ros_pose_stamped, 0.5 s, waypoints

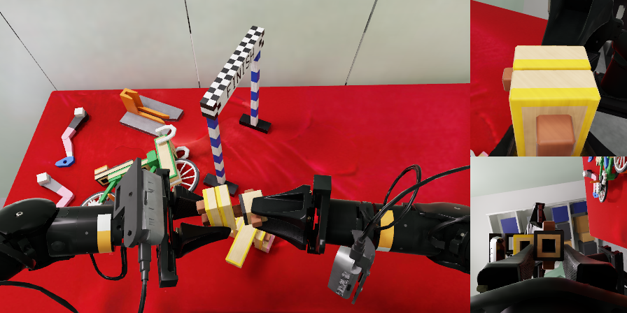R 175 -26 281, 18 98 -12, -16 -9 -98, 31. L 173 34 269, 12 -93 -34, -97 -18 16, 31. Camera 13 -3 693, 52 3 -85, -1 -100 -4
right_pose: {position: {x: 0.1747, y: -0.0262, z: 0.2811}, orientation: {x: -0.737, y: 0.122, z: -0.013, w: 0.665}}
right_gripper: {position: 0.0310}
left_pose: {position: {x: 0.1732, y: 0.0343, z: 0.2687}, orientation: {x: 0.659, y: -0.485, z: 0.397, w: 0.416}}
left_gripper: {position: 0.0312}

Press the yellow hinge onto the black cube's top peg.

right_pose: {position: {x: 0.1671, y: -0.0239, z: 0.2874}, orientation: {x: -0.722, y: 0.105, z: -0.017, w: 0.683}}
right_gripper: {position: 0.0000}
left_pose: {position: {x: 0.1750, y: 0.0348, z: 0.2670}, orientation: {x: 0.660, y: -0.484, z: 0.398, w: 0.413}}
left_gripper: {position: 0.0000}
